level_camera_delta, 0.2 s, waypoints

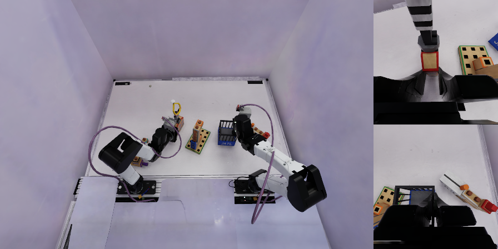R 264 835 485, 9 52 85, 100 -2 -10, 6. L -87 904 498, 42 31 85, 90 -1 -44, 31. Camera 953, -2 86 51, 100 2 0

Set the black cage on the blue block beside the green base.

R499505502502501501494 L496496511505497498469
